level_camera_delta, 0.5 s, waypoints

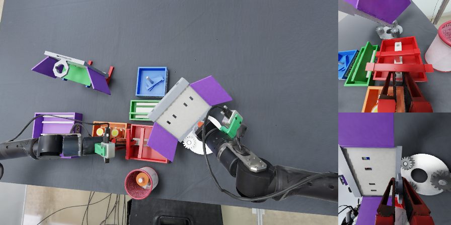R -11 572 31, -41 77 49, 57 64 -52, 11. L -257 611 -17, 83 55 4, -7 18 -98, 13. Camera 676, -19 97 13, 98 19 0

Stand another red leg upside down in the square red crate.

R500500500500500500489 L492503497499499501487
